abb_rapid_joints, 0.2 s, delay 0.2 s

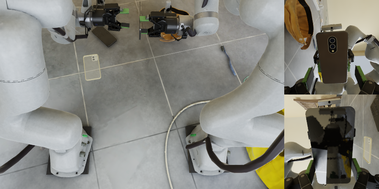R joints -12 28 17 -128 89 98 -64, 487 -3 200, 0 100 0, -1 0 -100, 77. L joints -11 31 13 -122 -92 83 63, 521 47 202, 0 -100 -1, -1 -1 100, 88. Camera -118 23 920, 35 -4 -94, -1 -100 4
T_ROB_R: MoveAbsJ [-11.8,27.7,16.9,-128.4,89.0,98.2,-64.2], vmax, fine, tool0;
T_ROB_R: g_MoveTo 77.4;
T_ROB_L: MoveAbsJ [-11.2,30.9,13.5,-122.1,-92.3,83.4,63.2], vmax, fine, tool0;
T_ROB_L: g_MoveTo 87.6;

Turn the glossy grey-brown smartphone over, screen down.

T_ROB_R: MoveAbsJ [-12.0,27.6,16.9,-128.5,88.9,98.1,-64.1], vmax, fine, tool0;
T_ROB_R: g_MoveTo 37.6;
T_ROB_L: MoveAbsJ [-11.3,31.0,13.4,-121.9,-92.4,83.7,63.2], vmax, fine, tool0;
